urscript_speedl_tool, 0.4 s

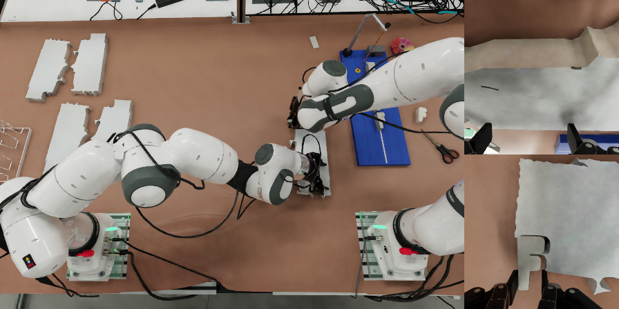R 212 1021 489, -17 98 -2, 5 -1 -100, 32. L 324 1015 260, 71 71 -2, 3 0 100, 88. Camera 1047, -2 94 33, 100 2 0

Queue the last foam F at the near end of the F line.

speedl(in_tool([0.001, 0.000, 0.000, 0.00, 0.00, 0.00]), a=5) # right
rq_move(172) # right
speedl(in_tool([0.001, 0.000, 0.001, 0.00, 0.00, 0.00]), a=5) # left
rq_move(0) # left
